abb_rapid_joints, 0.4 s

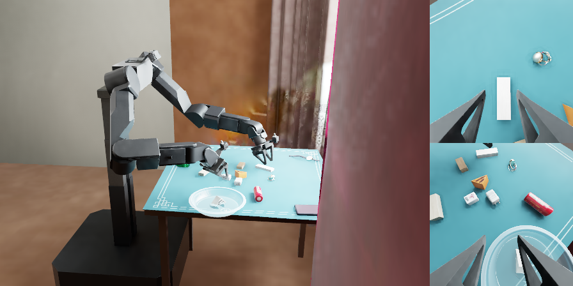R joints -20 50 33 -95 -50 23 48, 426 -257 99, 43 44 -79, 73 -68 2, 55. L joints 48 2 -26 40 17 -14 -56, 633 32 50, 41 -25 -88, -53 -85 -1, 55. Camera 548 -1832 816, -9 94 -34, 100 10 0
T_ROB_R: MoveAbsJ [-19.7,50.0,32.5,-94.8,-49.9,23.0,47.9], vmax, fine, tool0;
T_ROB_R: g_MoveTo 55.3;
T_ROB_L: MoveAbsJ [47.7,1.7,-26.3,40.1,16.7,-13.7,-56.3], vmax, fine, tool0;
T_ROB_L: g_MoveTo 55.2;

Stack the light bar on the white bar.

T_ROB_R: MoveAbsJ [-18.3,46.5,35.2,-99.7,-46.8,22.4,48.1], vmax, fine, tool0;
T_ROB_R: g_MoveTo 56.5;
T_ROB_L: MoveAbsJ [46.0,-3.2,-27.4,51.7,22.0,-12.8,-63.6], vmax, fine, tool0;
T_ROB_L: g_MoveTo 56.2;
